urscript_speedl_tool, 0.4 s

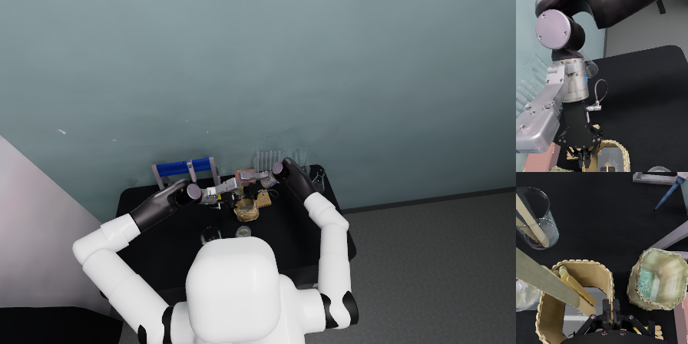R -74 1045 670, -69 73 -5, -16 -9 98, 3. L -98 931 584, 65 67 36, 22 29 -93, 1. Camera 1213, -1 79 62, 100 1 0

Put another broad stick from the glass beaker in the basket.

speedl(in_tool([0.000, 0.000, 0.000, 0.00, 0.00, 0.00]), a=5) # right
rq_move(255) # right
speedl(in_tool([-0.068, 0.001, 0.095, 0.01, 0.00, 0.01]), a=5) # left
rq_move(255) # left
